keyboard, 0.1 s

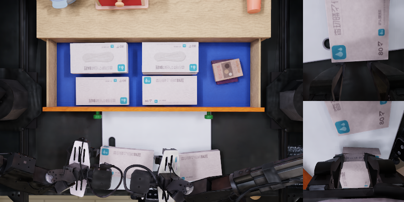R 7 703 -204, -36 93 3, -10 -1 -99, 34. L -181 715 -186, 34 94 -2, -10 2 -99, 34. Camera 755, -1 100 -1, 100 1 0

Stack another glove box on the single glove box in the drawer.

R> r2 x1 L> r2 x1
